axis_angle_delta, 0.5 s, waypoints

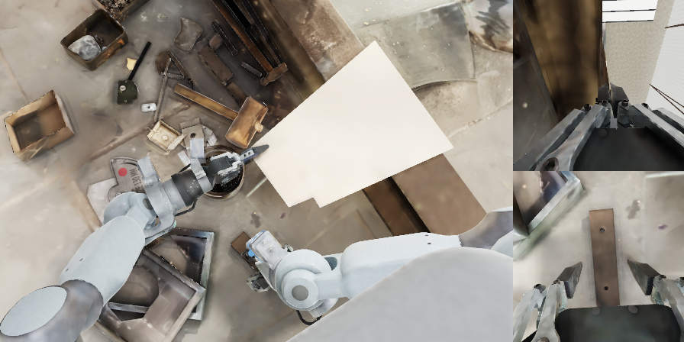R 224 -60 44, 26 6 -96, 20 -98 -1, 71. L 405 -168 213, -6 -100 1, 0 1 100, 3. Camera 118 28 1201, 25 -15 -96, -53 -85 0

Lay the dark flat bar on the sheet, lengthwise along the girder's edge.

right position: 0.0 -0.1 -0.3; rotation: -0.83 -0.11 0.54 0.4; gripper: 7.2
left position: -0.2 0.0 -0.2; rotation: 0.95 0.14 -0.26 0.6; gripper: 0.0
